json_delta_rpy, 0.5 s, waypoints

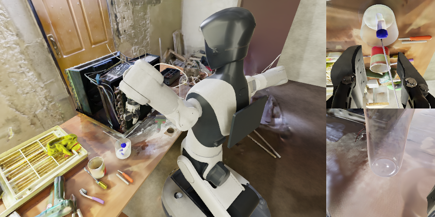R 340 -238 112, 68 72 -12, 73 -68 2, 126. L 245 372 194, -7 21 -97, -97 -23 2, 37. Camera -408 651 809, 63 -48 -61, -60 -80 0

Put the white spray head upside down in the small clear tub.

{"done": true}
